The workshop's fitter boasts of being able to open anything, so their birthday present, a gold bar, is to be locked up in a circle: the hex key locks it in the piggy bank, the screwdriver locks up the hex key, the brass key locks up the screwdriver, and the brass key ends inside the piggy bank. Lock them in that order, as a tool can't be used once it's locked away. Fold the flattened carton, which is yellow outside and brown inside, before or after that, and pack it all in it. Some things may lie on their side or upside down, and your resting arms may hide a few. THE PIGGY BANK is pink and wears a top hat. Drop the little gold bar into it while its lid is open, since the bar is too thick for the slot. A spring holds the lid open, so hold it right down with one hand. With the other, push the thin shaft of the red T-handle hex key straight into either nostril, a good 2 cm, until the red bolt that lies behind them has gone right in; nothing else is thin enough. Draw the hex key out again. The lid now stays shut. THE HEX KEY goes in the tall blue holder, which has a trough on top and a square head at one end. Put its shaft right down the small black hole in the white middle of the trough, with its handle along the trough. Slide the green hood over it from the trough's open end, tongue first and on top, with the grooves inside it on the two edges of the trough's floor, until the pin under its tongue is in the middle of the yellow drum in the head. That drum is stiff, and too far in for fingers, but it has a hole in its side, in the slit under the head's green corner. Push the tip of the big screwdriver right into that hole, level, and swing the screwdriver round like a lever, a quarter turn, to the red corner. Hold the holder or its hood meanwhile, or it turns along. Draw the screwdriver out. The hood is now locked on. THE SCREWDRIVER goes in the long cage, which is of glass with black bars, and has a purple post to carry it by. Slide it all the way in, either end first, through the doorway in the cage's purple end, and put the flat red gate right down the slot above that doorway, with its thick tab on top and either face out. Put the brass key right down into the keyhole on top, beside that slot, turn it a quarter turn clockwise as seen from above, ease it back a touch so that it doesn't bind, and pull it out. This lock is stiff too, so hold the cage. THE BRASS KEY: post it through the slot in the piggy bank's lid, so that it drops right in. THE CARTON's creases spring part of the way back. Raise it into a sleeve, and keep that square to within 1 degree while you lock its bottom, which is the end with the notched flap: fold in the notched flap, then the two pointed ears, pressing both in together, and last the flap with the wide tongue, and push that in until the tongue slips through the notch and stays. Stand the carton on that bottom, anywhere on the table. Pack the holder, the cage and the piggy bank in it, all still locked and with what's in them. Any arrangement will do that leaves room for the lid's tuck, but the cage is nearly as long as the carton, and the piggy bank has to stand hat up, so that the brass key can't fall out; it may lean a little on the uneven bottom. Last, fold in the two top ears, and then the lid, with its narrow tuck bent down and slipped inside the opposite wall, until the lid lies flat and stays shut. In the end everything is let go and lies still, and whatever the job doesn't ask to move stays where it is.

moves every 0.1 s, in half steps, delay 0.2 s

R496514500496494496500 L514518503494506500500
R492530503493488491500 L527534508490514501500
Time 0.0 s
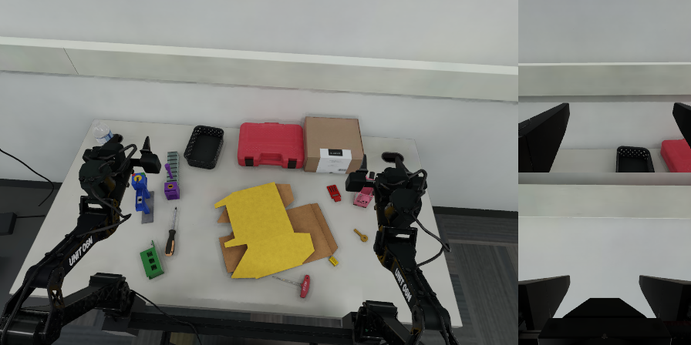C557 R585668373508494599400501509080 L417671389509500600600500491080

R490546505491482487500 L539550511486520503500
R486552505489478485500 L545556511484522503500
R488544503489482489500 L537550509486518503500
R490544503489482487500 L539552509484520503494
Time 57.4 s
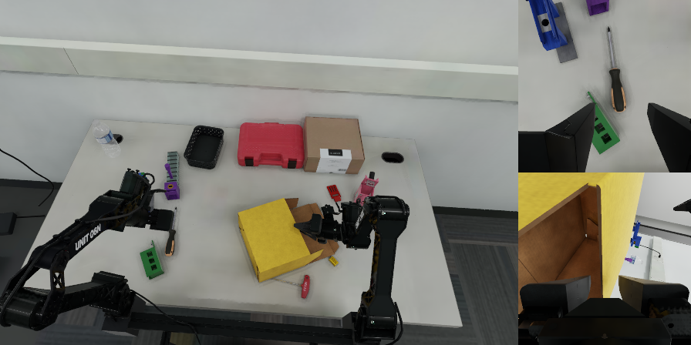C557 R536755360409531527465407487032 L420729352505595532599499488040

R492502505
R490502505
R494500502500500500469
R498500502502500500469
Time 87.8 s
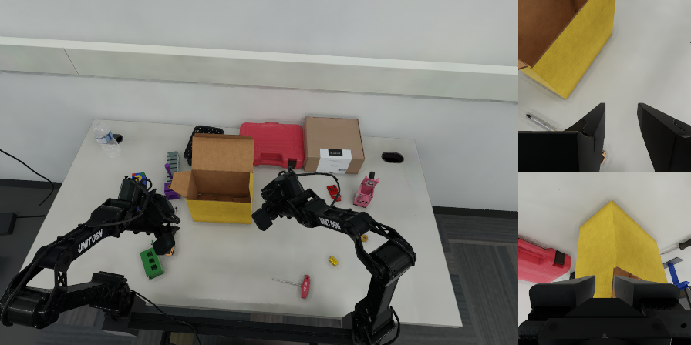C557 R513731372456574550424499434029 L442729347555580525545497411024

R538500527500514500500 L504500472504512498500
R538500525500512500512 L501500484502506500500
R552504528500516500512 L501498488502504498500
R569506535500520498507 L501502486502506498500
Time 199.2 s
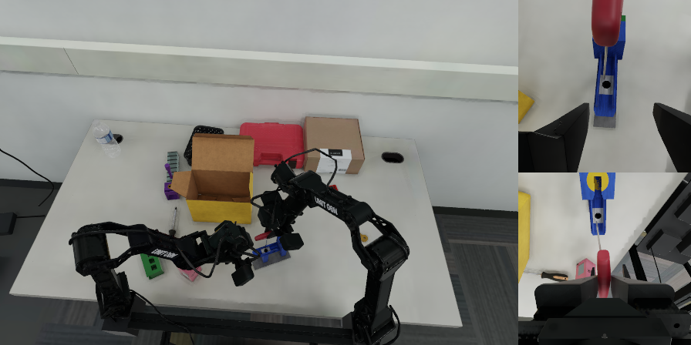C557 R511725340453585476535492406014 L500741332562574525539498408049

hold
hold
hold
hold
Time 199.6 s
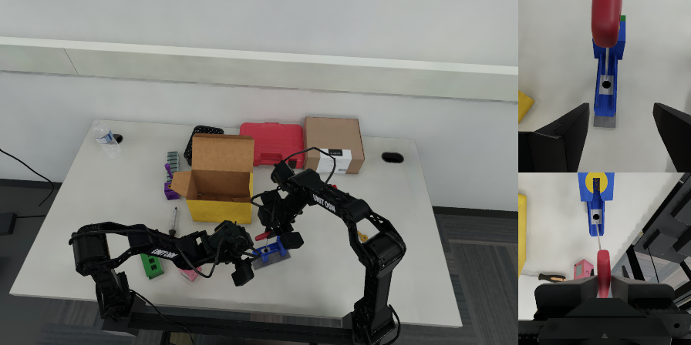C557 R511726340454585474535491407014 L500741332562574525539498408049

hold
L490492497
L479480494
L464482505498494504500
L457488517495488508500
R500502502 L451504536489480513505
R500506500 L449514546485478515505
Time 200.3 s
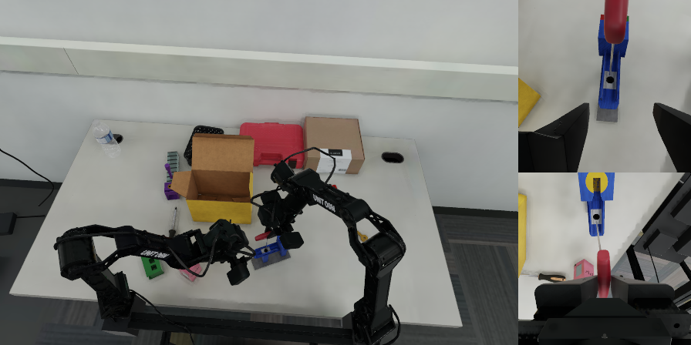C557 R511726340454585474535491407014 L494738333560576526543498410049

R500506500 L467510537491484511500
R500508500500498500490 L464514533489484511500
R500510500 L455518540487478513500
R500508500 L461516535489480511500
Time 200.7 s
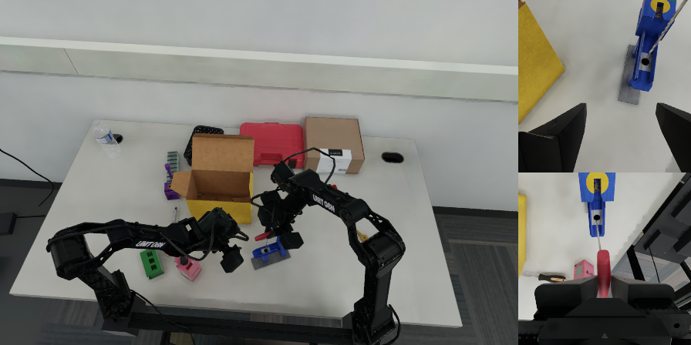C557 R510727340454585474536491407014 L484740342548584527557495418053

R500510500498498500490 L458514531487482511507
R502512500 L449516536485478513507
R502508500 L458512529489482509500
R500508500 L458512523487482509500
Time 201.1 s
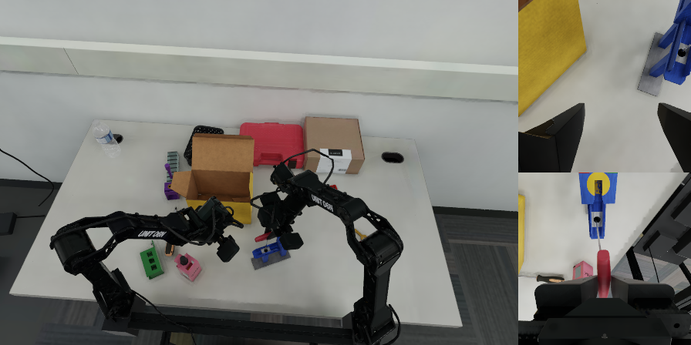C557 R511729340454585473537491407014 L475743349537590525569492428060

R498510500 L446514528483476511500
R500506500 L456510522487482509500
R500506500 L455510518487482507507
R500508500 L444510522483476509507
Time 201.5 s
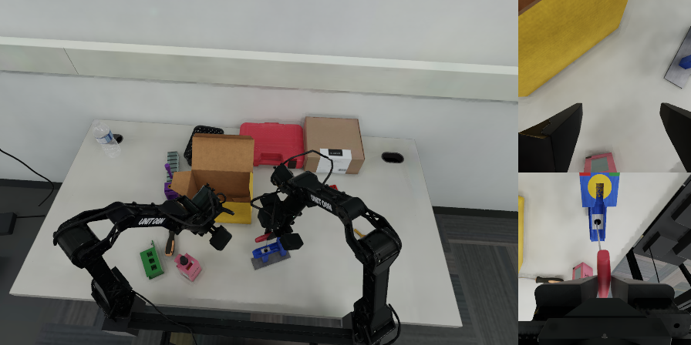C557 R511730341454585473537491407014 L467745353528594522578491438060

R500506500 L455508518487480507505
R500506498 L455506512487482507500
R500508500 L441508513481476510500
R500508500 L427508516477470510507
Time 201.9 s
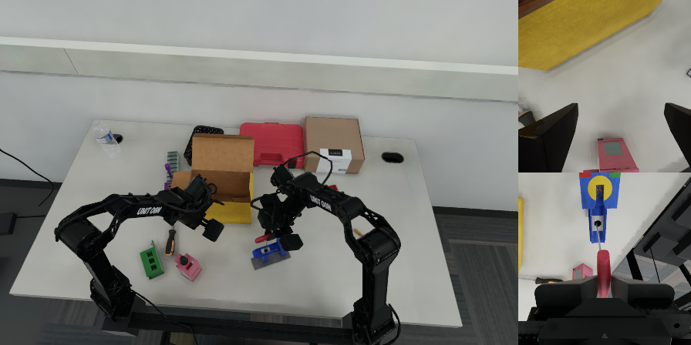C557 R511731341454585473537491407014 L457746357520597515587489452067

R502506500 L429506512477470508507
L430502507477470508506
L430500502477470508500
L432498497476470506500
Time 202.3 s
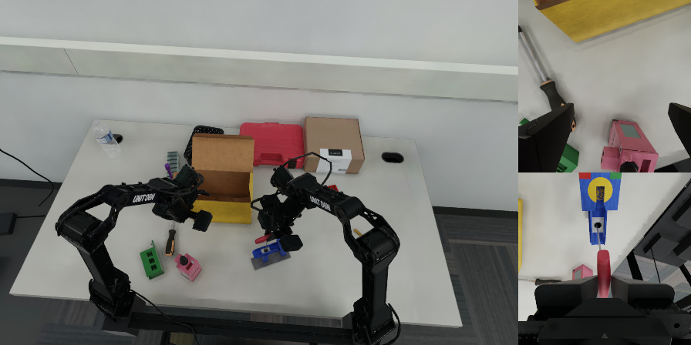C557 R511732341454585473537491407014 L444747358513599503595489471074

L433498493474470504500
L435494491474470504500
L437492487474470504500
L439498485476470502500
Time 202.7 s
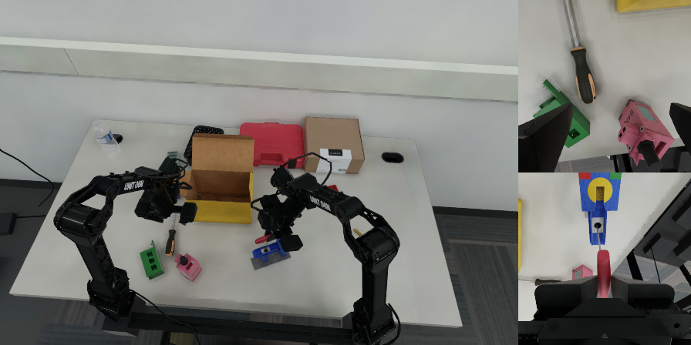C557 R511732341454585473537491407014 L431746357509599488599490493075

L441504485476470500500
L445526486476472500500
L449544488476472500500
L467538491484482499500
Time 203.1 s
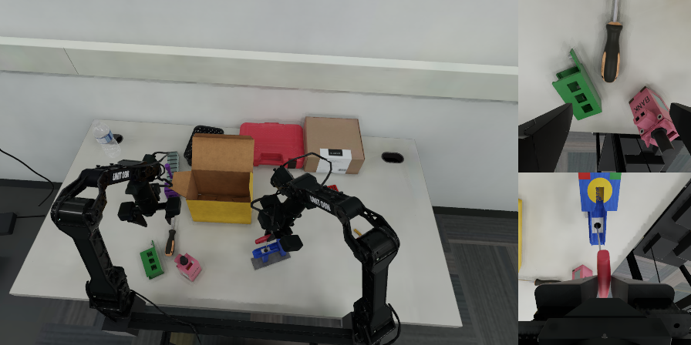C557 R511732340454585473537491407014 L419747354512596474598492516075

L473540488488484499500
L473552486486482499500
L469560482484480499500
L479536492492488499500
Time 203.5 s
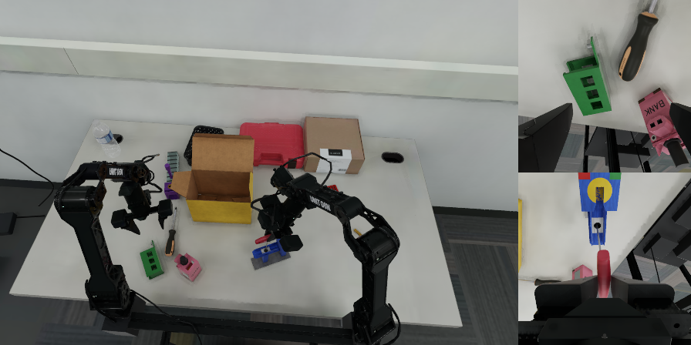C557 R511732340454585473537491407014 L413756351517592466595494530075

L485530491492492499500
L485532487492492499500
L487532487492490499500
L487526489494492498500
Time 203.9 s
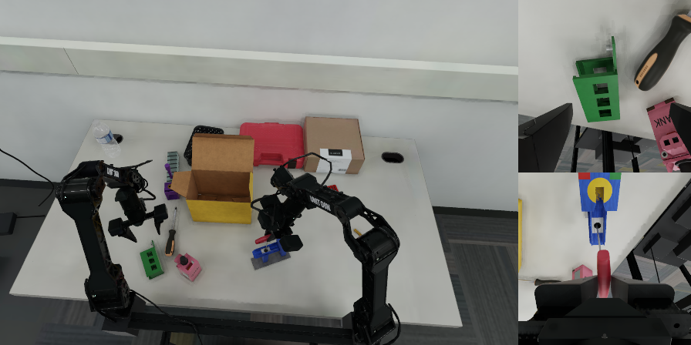C557 R511732340454585473537491407014 L409764349521590461592496539075

L491520491494494498500
L493514492496496500500
L494512496496496500500
L496510494
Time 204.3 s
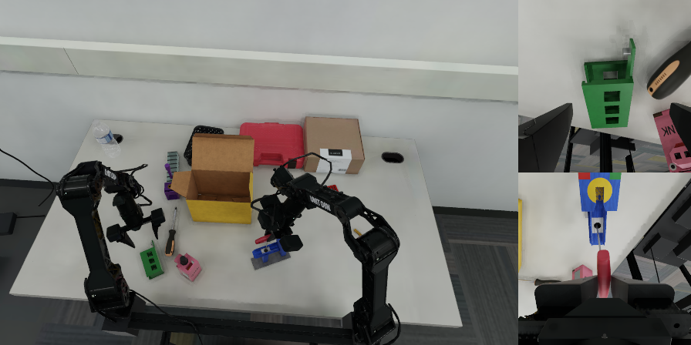C557 R511732340454585473537491407014 L408768347523588458590497543075

L496510496498496498500
L496510494
L495510492498496500500
L496508494
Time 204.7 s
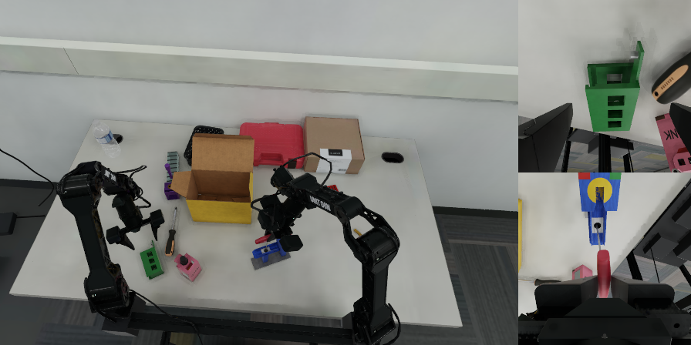C557 R511732340454585473537491407014 L407769346525587458589497545075

L498504496
hold
hold
hold
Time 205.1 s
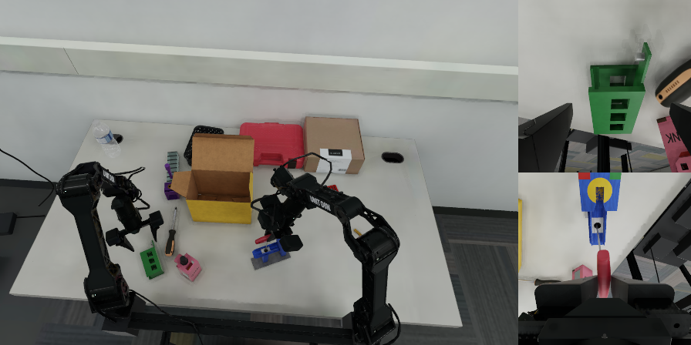C557 R511732340454585473537491407014 L406770346525587458589497546075

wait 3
R500510500 L504510494498498500500
R500520500 L507518487
R500532500 L509526483498500498500
R498538500 L511532481
R500544500500500498490 L511530483498502500500
R500544500 L509526487
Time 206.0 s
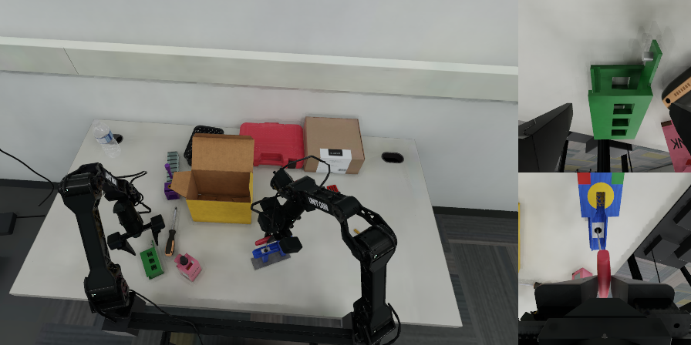C557 R511738340454585473537491407014 L408775342525586456588498547075

R498542502 L503516492
R500540500 L504508494
R500526500 L502504498
R502520500 L502502500498500500460
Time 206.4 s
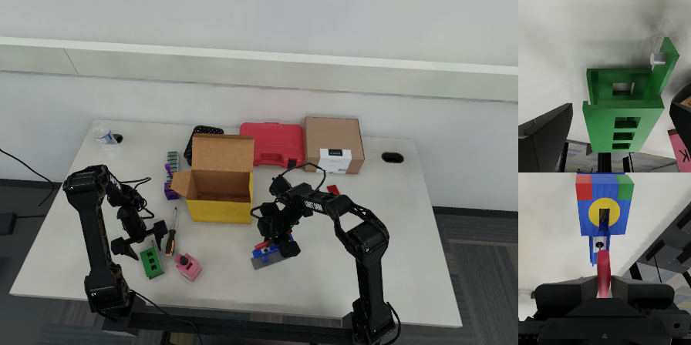C557 R511746340455585473537490408014 L409778340525586456589498546075

R500520500 L500500500500500500460
R500520500 L500500500500500500460
R498508502 L500500500500500500460
R500508500 L500500502500500500460
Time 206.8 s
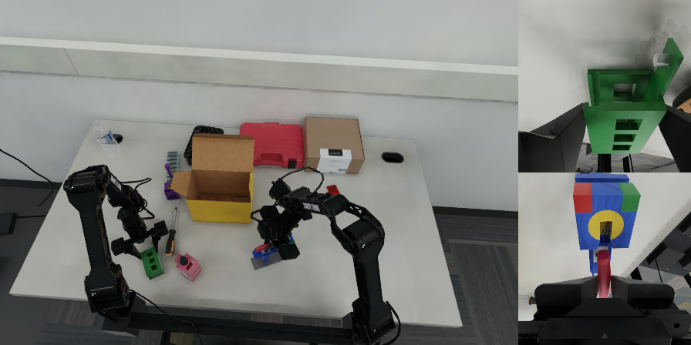C557 R511750340455585473537490408014 L409779340525586456589498546052

R500510502 L498500502500500500460
R500512502
R498506500
R500506498
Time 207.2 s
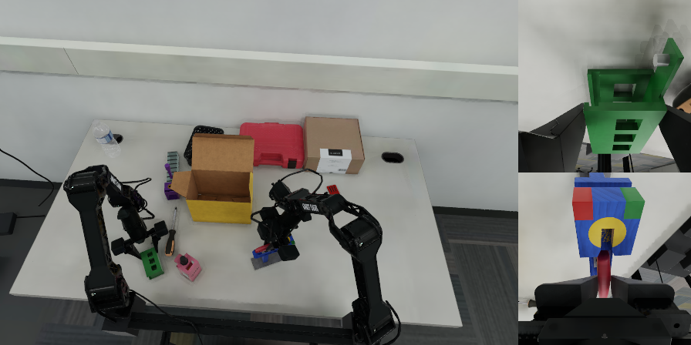C557 R511752340455585473537490408014 L409779340525586455589498546052

R500508500
R498506502
R500504500
R498500500500500498516
